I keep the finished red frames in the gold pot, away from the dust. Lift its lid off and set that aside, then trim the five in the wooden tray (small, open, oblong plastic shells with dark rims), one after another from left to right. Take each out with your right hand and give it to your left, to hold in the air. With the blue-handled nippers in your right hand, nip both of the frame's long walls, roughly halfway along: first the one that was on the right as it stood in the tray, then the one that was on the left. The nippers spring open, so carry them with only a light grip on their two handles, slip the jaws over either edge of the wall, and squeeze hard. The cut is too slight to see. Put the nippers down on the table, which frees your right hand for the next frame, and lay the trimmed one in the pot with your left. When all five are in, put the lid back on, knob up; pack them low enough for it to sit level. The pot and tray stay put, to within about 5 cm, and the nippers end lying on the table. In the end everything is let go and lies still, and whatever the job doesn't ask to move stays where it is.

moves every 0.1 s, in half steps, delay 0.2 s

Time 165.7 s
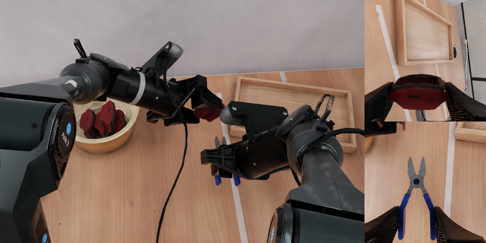C551 R523658347468590529595530513044 L514646375580558514560422480062

R537566488490498459500 L443482511539530526500
R535576490490498461500 L443482511539530528500
R524564491493498474500 L441482513537530528500
R514544495497498486500 L441482513537528530500
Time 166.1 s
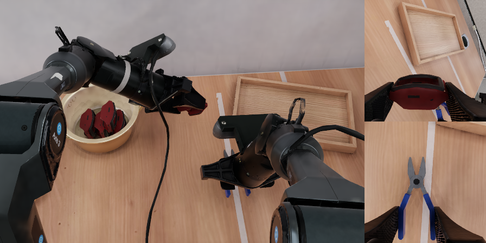C551 R528667345488596525599509513044 L505644376574566513564437456062

R506526498500498494500 L439482513534528532500
R504518498 L439482513534528532500
R502514496498496498522 L439482513532528532500
R502512494496496498522 L437482513532528534500
